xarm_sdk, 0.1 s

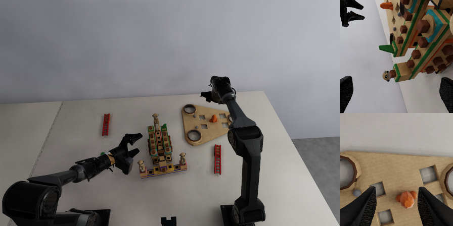R 543 -283 160, 40 -8 -91, -26 -97 -3, 46. L 294 120 168, 62 -70 -36, -23 27 -93, 99. Camera -96 -35 887, 62 0 -79, -3 -100 -3
right.set_servo_cartesian([543.3, -282.9, 160.2, -178.2, -24.0, -15.7])
right.set_gripper_position(396)
left.set_servo_cartesian([293.7, 119.6, 167.6, -110.8, 0.6, -138.6])
left.set_gripper_position(842)

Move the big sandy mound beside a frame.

right.set_servo_cartesian([527.7, -279.1, 139.3, -179.6, -23.2, -27.7])
right.set_gripper_position(394)
left.set_servo_cartesian([293.6, 119.5, 167.7, -110.8, 0.7, -138.6])
left.set_gripper_position(841)
